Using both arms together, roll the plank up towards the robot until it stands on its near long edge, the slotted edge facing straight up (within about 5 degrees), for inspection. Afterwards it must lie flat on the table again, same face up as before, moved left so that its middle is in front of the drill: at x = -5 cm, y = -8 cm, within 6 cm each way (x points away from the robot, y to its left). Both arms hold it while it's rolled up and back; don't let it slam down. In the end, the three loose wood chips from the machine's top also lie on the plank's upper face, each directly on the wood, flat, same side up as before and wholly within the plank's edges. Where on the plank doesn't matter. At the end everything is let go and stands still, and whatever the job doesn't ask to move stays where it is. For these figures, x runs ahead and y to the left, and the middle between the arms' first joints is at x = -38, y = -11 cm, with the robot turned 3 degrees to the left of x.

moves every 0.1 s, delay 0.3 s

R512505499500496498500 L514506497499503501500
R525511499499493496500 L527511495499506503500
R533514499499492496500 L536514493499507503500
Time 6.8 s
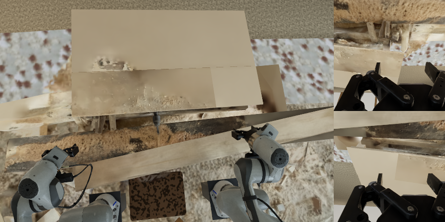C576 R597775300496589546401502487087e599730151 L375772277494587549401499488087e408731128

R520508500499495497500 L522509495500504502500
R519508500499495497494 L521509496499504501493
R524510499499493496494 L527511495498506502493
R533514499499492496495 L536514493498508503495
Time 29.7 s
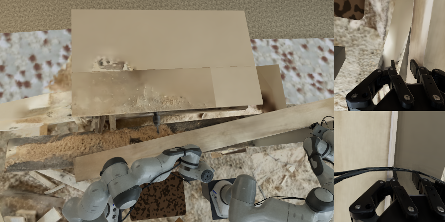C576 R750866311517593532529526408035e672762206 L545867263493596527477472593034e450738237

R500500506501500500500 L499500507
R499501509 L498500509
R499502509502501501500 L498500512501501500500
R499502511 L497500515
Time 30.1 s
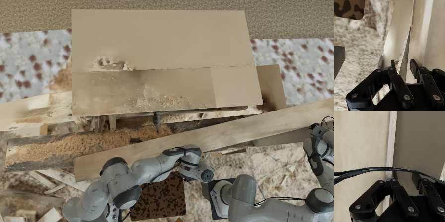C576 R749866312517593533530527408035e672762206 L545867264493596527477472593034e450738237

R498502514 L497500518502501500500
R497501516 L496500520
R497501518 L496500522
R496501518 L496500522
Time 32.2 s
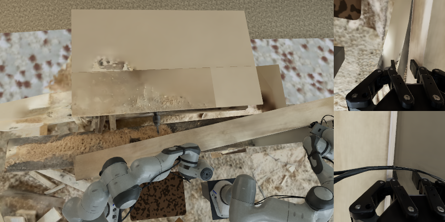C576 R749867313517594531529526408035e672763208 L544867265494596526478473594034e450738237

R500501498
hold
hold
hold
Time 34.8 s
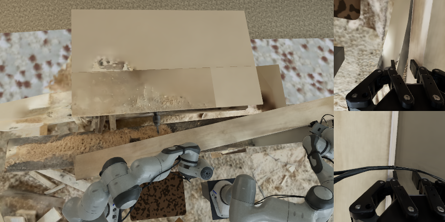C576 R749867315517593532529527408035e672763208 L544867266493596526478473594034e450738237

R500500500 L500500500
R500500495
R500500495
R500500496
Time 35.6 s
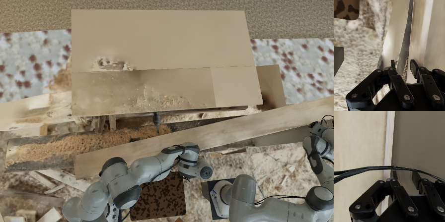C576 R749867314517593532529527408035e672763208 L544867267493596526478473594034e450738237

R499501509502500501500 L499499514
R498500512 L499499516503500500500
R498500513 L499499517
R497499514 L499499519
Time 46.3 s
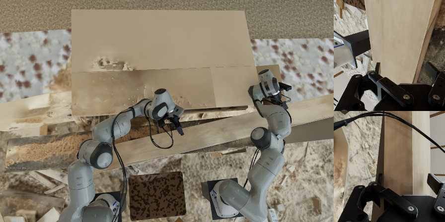C576 R705867344557553437514419444086e633786282 L524853307539575446482563575087e414760267

R501496499500500499460 L501503501499500499500
R502492500500500499460 L500503501
R502489500 L500503500
R503485501500500498490
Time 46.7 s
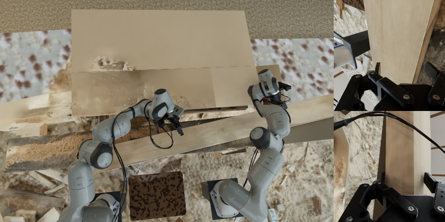C576 R705868345557553437514419443077e632787283 L524854307539575446482564575087e414761267

R503484501 L500502500
R503483501 L500502500
R503482500501500499490 L499503500
R503481500502500499490 L500503500
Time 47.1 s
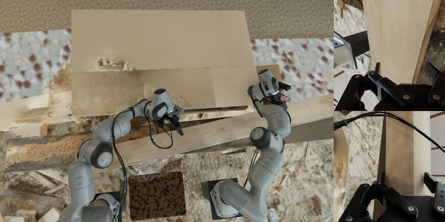C576 R705868345558553438514419443077e633786282 L524854307539574445482564575087e414761267

R503481500503501499490 L500503501
R503481500502501499490 L500503501499500499500
R503482500502500499490 L500503501
R503481500503500499490 L500503500
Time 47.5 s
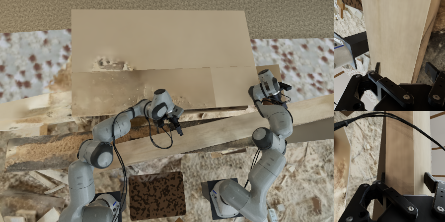C576 R705867345557555439514420441077e635783281 L523855307539574445482564575087e414762268

R503481500 L500502500
R503482500502501499490 L500502500
R503482500502500499490 L499502500
R503482500 L499503500
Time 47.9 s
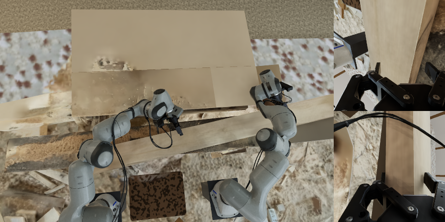C576 R705866345556558441515423438077e637779279 L523856307539573445483565574087e414763268

R503481500503500499490 L500502500
R504482500502500499490 L500502500499500500500
R504482500502500499490 L500502500
R504482500502500499490 L500503501
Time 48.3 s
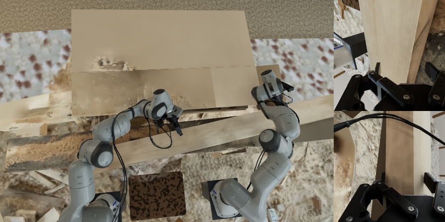C576 R705865345556560443515425436077e639776278 L523857307539573445483565574087e414763268

R504483500 L500502501
R504483500502500499490e506491494 L500502501
R504483501e504493495
R504484501
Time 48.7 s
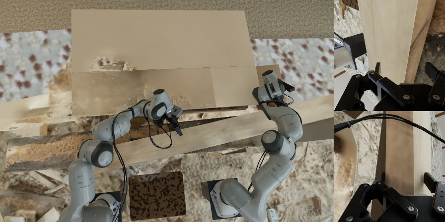C576 R705864344556562445516427434077e641773276 L522858306539573444483566573087e414763268

R504485501
R504485501
R504485501
R504485501
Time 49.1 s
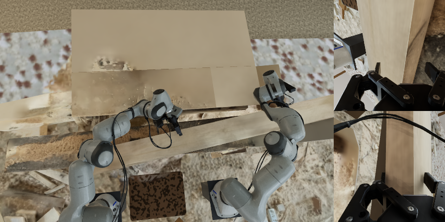C576 R705864344555563446517428433077e643772275 L522858307539573444483566573087e414764268

R504485501
R504485501
R504485501
R504485501
R504485501
R504485501
R504485501
R504485501 L506512497496500499500
R504485501 L513523493493500498500
R504485501 L512520493494499498500
R504485501 L505506494
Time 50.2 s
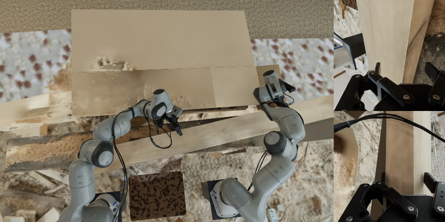C576 R705864344555563446517428433077e643772275 L522858306539572443483567572087e415766268

R504485501 L498495494
R504485501 L499500492
R504485501 L501500494
R504485501 L501498496
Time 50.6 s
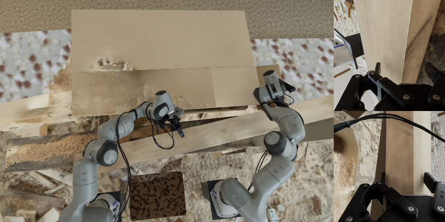C576 R705864344555563446517428433077e643772275 L525864303540568439483571569087e418771269

R504485501 L499497499501500500495
R504485501 L499498501500500500495
R504485501 L499499502500500500488
R504485501 L498500502500500500492
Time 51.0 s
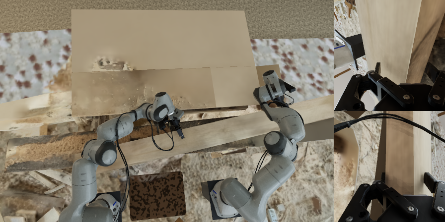C576 R705864344555563446517428433077e643772275 L526864302541568439484571569086e417769269

R504485501 L499500501500500500460
R504486501 L501499498500500500460
R504486501 L501499498500500500460
R504486501 L501499498500500500460
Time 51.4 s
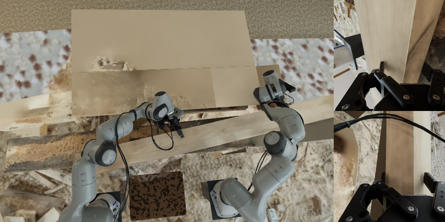C576 R705864344555563446516428433076e642772275 L525864303541569440483570569073e417769269

R504486501 L501499498
R504486501
R504487500
R504487500
R504487500
R504488500 L501499498
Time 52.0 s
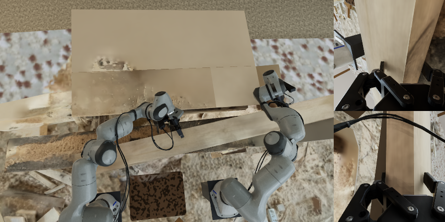C576 R705863344555563446516428433076e643772275 L525863303541569440483570569073e417769269

R504488499501501499490 L501497498501500500490
R504487498503501499490 L502495497502500500490
R504487497504500500490 L502493496504500501490
R504487495506500500490 L503491495505500501490
R504488494507500501490 L503489495506500501490
R504488492509500502490 L504488493508500501490
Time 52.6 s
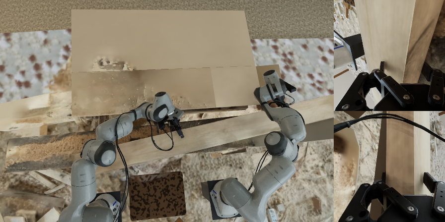C576 R705862344555565447517430431075e644769273 L525862303540571442483568571073e416766268

R504488491510500502490 L504487493509500502490
R504488490511500503490 L505486491511500502490
R504488489512501503490 L505486490512500502490
R504488487514501503490 L505486488513500502490
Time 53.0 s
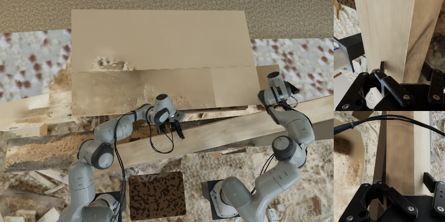C576 R705859343553572455518439423075e649761265 L526859301538578451481559579072e415757266

R504489486515500503490 L504487487514500502490
R504490486515500503490 L504488487514500503490
R504492485515500503490 L504490486514500503490
R504493485514501503490 L503491486514500503490
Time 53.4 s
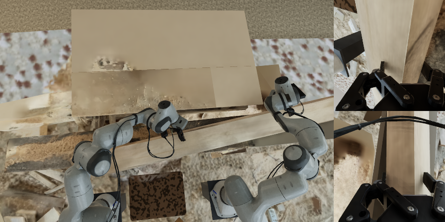C576 R706854340549581469521455413074e654750253 L527853298534588466479542588072e415744260

R503494485515501504490 L503492486514500503490
R503495485515501504490e508488459 L502494486514500503490
R503496485515501504490 L502495486514500504490
R502497485515500504490 L502496486514500504490
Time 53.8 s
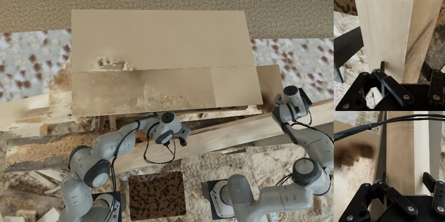C576 R707849335546588486522474406073e656740238 L528849293531594485478523595072e418732250

R502498485515500504490 L501497487514499504490
R502499485515500504490 L501498487514499504490
R501500486516500504490 L501498488515499504490
R501501487515500504490 L500500489514500503490
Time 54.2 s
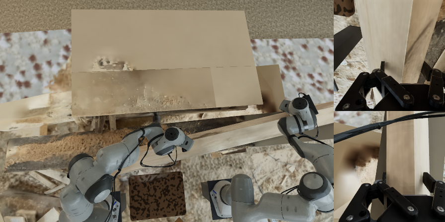C576 R709845330542591504523494403073e657736223 L529845288526597504477502597071e423723239

R500502488514500504490 L500500490513500503490
R499503491512500504490 L499502492511500503490
R499504492511500504490 L498502494510499503490
R498504494510500504490 L498503496509499503490
